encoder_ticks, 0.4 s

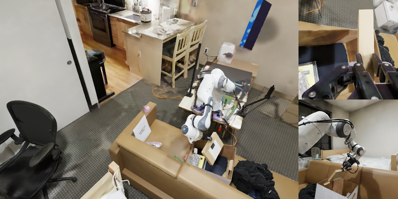R joints -20 45 18 -83 20 87 -6, 558 71 443, -53 56 -64, 21 82 54, 22. Camera 1578 46 1680, -65 -36 -66, -48 87 0
1818,2562,2255,1107,2274,3037,1978,22

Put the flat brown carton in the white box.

1868,2652,2259,1176,2258,3044,1987,0
